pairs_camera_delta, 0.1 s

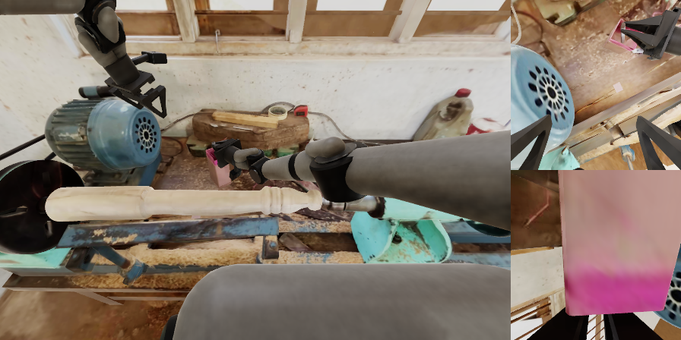R -146 -89 715, -68 -39 62, -72 51 -47, 13. L -280 -163 518, 12 53 84, 87 36 -35, 89. Base. Camera 637, 0 -70 -72

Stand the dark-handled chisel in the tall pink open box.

R: position x=+0 y=-1 z=+0 rotation rx=+0.1 ry=+0.0 rz=+0.1 grip=-13 | L: position x=+0 y=+0 z=+0 | base forward=+0 left=+0 turn_left=+0.0
